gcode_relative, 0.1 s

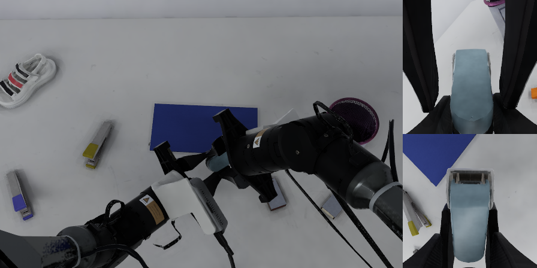R 309 -25 140, 25 45 -86, -73 -49 -47, 33. L 321 -16 108, 65 -72 -24, -73 -51 -46, 27. Camera 1 8 868, 44 0 -90, -1 -100 0

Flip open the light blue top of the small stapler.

T1 G91 G1 X0.0 Y0.0 Z0.0 A0.3 B0.0 C0.1 S27.7
T2 G91 G1 X0.0 Y0.0 Z0.0 A0.0 B0.0 C0.0 S14.9
